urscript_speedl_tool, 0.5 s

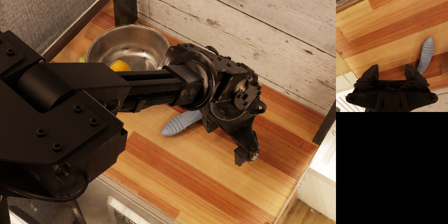R 78 572 301, 13 99 8, -58 1 82, 49. Camera 611, 0 86 51, 100 0 0

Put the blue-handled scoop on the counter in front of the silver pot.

speedl(in_tool([0.006, 0.085, -0.005, 0.05, 0.00, 0.35]), a=5)
rq_move(0)
